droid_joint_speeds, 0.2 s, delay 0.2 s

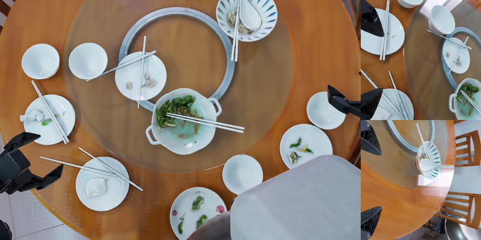R joints 18 -7 -29 -152 18 70 61, 377 -343 215, 79 21 -58, 26 -97 0, 92. L joints 47 44 47 -115 6 10 -67, 305 458 148, 44 -43 -79, -85 -49 -21, 92. Camera 169 123 1002, 19 -3 -98, -14 -99 0

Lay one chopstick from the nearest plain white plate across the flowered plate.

[0.00, 0.00, 0.00, 0.00, 0.00, 0.00, 0.00, 0.00, 0.43, 0.95, -0.31, 0.59, 0.16, -0.86, 0.30, 0.00]
